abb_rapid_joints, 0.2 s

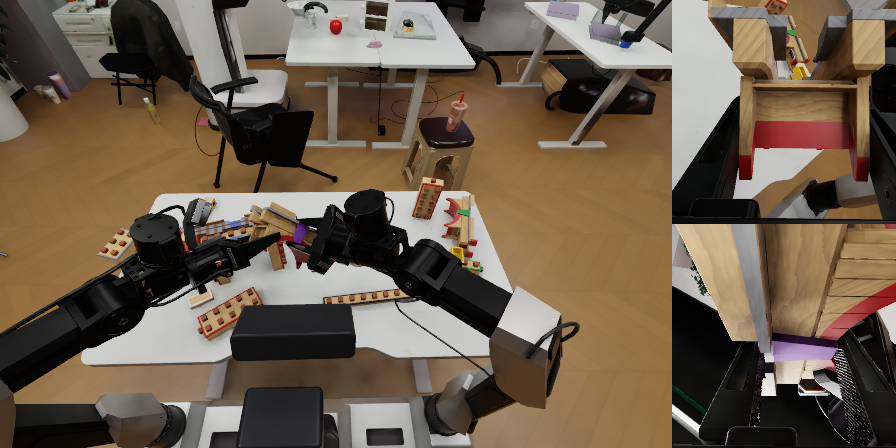R joints 48 93 -88 15 11 151, 260 2 346, 48 80 -35, -85 34 -39, 38. L joints -41 80 -68 2 -10 -38, 251 56 350, 62 -76 -20, -51 -58 63, 63. Camera -86 -54 804, 62 -4 -78, -4 -100 1
T_ROB_R: MoveAbsJ [48.5,93.0,-88.3,15.4,10.9,151.4], vmax, fine, tool0;
T_ROB_R: g_MoveTo 38.4;
T_ROB_L: MoveAbsJ [-41.0,79.5,-67.9,2.0,-10.3,-37.7], vmax, fine, tool0;
T_ROB_L: g_MoveTo 63.4;

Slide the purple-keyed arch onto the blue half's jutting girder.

T_ROB_R: MoveAbsJ [48.5,93.0,-88.1,15.2,10.9,151.5], vmax, fine, tool0;
T_ROB_R: g_MoveTo 0.0;
T_ROB_L: g_MoveTo 28.5;
